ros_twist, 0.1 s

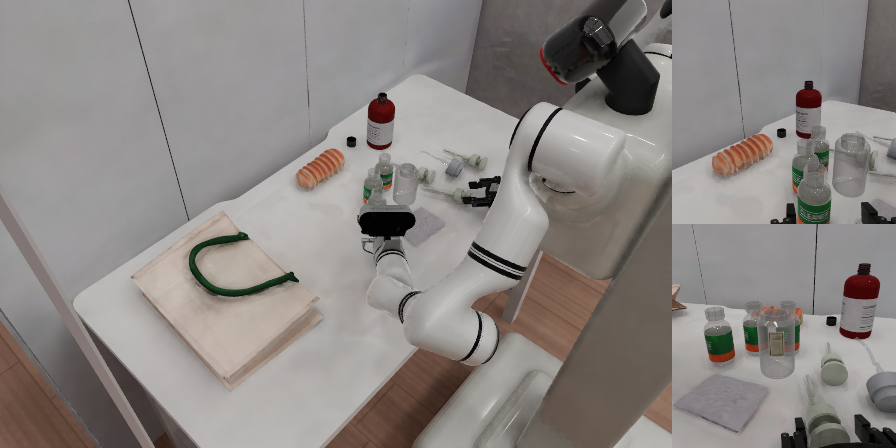R 264 -149 37, 86 30 -40, 33 -94 1, 49. L 334 110 104, 65 -67 -36, -72 -69 -1, 62. Camera -168 789 974, 47 -50 -73, -73 -68 0

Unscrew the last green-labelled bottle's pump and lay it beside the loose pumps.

right_twist: {linear: {x: -0.035, y: -0.012, z: 0.210}, angular: {x: 0.00, y: 0.00, z: 0.00}}
right_gripper: {position: 0.051}
left_twist: {linear: {x: 0.000, y: 0.000, z: 0.000}, angular: {x: 0.00, y: 0.00, z: 0.00}}
left_gripper: {position: 0.063}
